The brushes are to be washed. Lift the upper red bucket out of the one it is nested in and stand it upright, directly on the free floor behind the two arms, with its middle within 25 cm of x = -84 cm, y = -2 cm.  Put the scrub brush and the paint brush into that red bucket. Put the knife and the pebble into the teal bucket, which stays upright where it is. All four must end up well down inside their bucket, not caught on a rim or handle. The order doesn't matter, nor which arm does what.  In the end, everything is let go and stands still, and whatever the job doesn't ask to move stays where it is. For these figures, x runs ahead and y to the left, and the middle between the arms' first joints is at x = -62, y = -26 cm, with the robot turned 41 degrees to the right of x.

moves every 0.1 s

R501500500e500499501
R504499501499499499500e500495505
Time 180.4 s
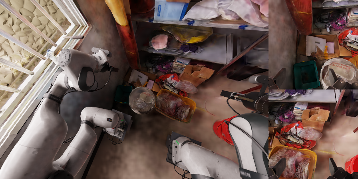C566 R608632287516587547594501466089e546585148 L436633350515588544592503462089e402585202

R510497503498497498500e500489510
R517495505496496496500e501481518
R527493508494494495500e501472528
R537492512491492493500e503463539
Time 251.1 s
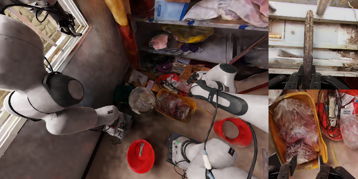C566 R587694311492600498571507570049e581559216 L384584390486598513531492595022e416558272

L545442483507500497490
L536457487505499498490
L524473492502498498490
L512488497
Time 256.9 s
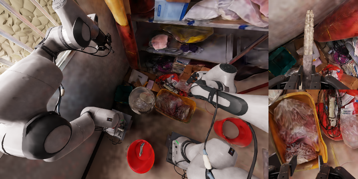C566 R587694311492600498571507570049e581559216 L432623388510595531579474555022e412559248

L506613535491504504490e514492569
L504626525490505505490e515498575
L501654513489506505490e518504585
L500620506491504504490e514505568
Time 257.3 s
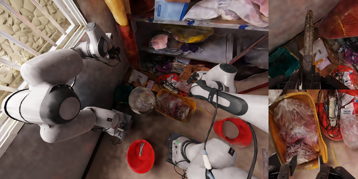C566 R587694311492600498571507570049e581559216 L433661395506597522583483553022e416557268

L496631493490504505490e516512575
L493636478490505505490e518519578
L494602480492505504490e513517558
L490614465490505505490e516524565
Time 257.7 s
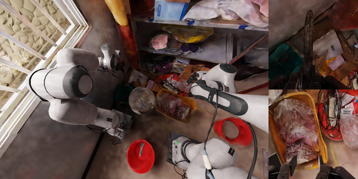C566 R587694311492600498571507570049e581559216 L432699389502599512586492551022e421562288

L486618451490506505490e517532569
L481626434489507506490e518540573
L485594447492505505490e514533556
L483587441491505505490e514537554
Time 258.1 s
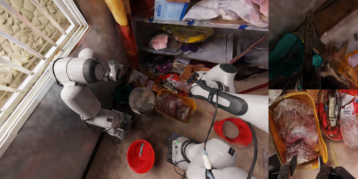C566 R587694311492600498571507570049e581559216 L427731371497600503589501546022e425571306

L482576439492505505490e513539548
L480572432492506505490e513541546
L480564432492506504490e512541542
L483551442493505504490e510536534
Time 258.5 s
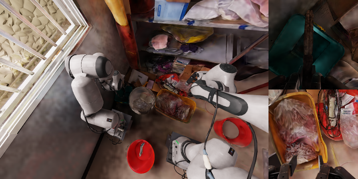C566 R587694311492600498571507570049e581559216 L421751352493600496590508542022e429581318

L489534460495504503490e507526523
L495519479497503501490e504515513
L500508492
L502502498
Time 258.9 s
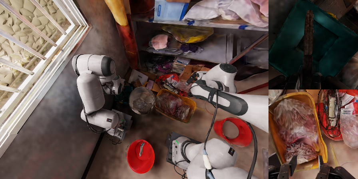C566 R587694311492600498571507570049e581559216 L418758344490599493591511539022e430586323

L504501500
L504501499
L504501499
L504501499
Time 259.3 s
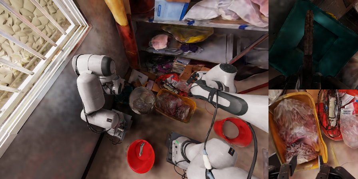C566 R587694311492600498571507570049e581559216 L418758344491599493591511539022e430586323

L503501499
L502501499
hold
hold
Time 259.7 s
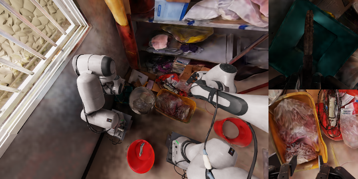C566 R587694311492600498571507570049e581559216 L419758344491599493592511539022e430587323

hold
hold
hold
hold
hold
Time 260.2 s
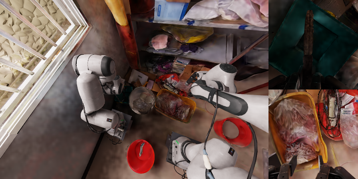C566 R587694311492600498571507570049e581559216 L419758344491599493592511539022e430587323

hold
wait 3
L499515499
L498530499501500500490
L497537499
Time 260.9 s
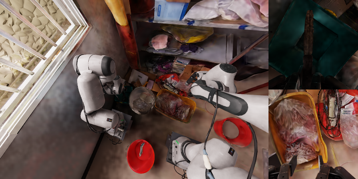C566 R587694311492600498571507570049e581559216 L419760343491599492591511539022e430589326

L495547499503500499490
L495553499504500499490
L495557500504500499490
L496547501504500499490
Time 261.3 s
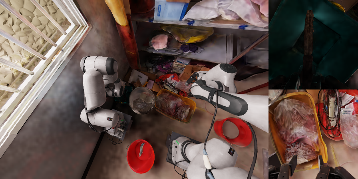C566 R587694311492600498571507570049e581559216 L417773342492599493591510540022e428602334

L497547502504501499490
L498548503504501499490
L498551502504501499490
L498543502504501499490
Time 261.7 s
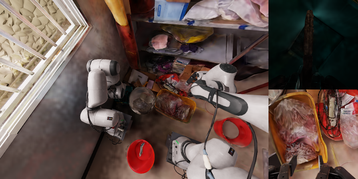C566 R587694311492600498571507570049e581559216 L417785342493600494591509541022e427615339

L498546501504501498490
L499548501504501497490
L499552502505501497490
L499543502504501497490
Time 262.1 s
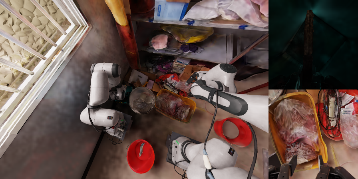C566 R587694311492600498571507570049e581559216 L416797341494600496591507541022e424628342

L499546501504501497490
L500548502504502496490
L500552502505502496490
L500543502504502497490
